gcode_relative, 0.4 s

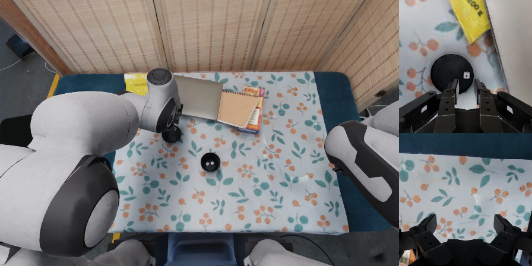R 335 -436 202, 0 1 -100, -100 -5 0, 85. L 509 106 67, 0 0 -100, 86 -51 0, 24. Camera 144 -13 896, 36 1 -93, 0 -100 -2

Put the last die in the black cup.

T1 G91 G1 X0.0 Y0.0 Z0.0 A0.0 B0.0 C0.0 S85.0
T2 G91 G1 X4.3 Y3.5 Z-6.7 A0.0 B0.0 C0.0 S24.3
